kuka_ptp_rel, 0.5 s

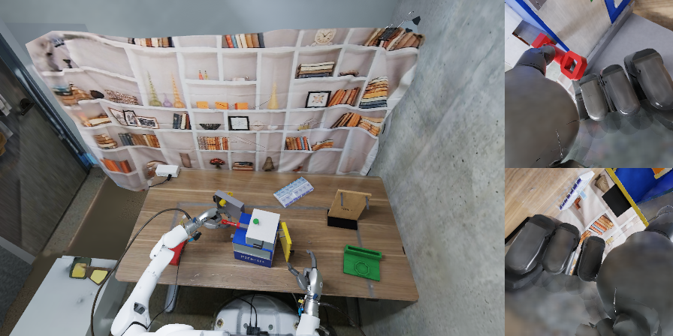R joints -103 -22 -15 -127 -22 1 -44, 384 -165 177, 80 54 -26, -56 83 0, 93, tips -71 -102 236, -71 -215 237, -21 -135 138, -1 -137 134, 13 -143 127. L joints 48 52 18 -92 -19 -15 -27, 535 152 220, -19 -88 -44, 96 -8 -27, 14, tips -59 154 215, -60 177 215, -33 154 123, -15 157 118, 1 164 112. Camera -62 9 1343, 64 3 -77, 4 -100 -1

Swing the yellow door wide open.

R: PTP_REL {A1 9.71, A2 2.57, A3 -1.37, A4 3.27, A5 0.77, A6 -5.11, A7 3.90}
R: GRIP(94.8)
L: PTP_REL {A1 0.42, A2 0.81, A3 -0.78, A4 0.79, A5 -0.29, A6 -0.28, A7 -0.01}
L: GRIP(0.0)
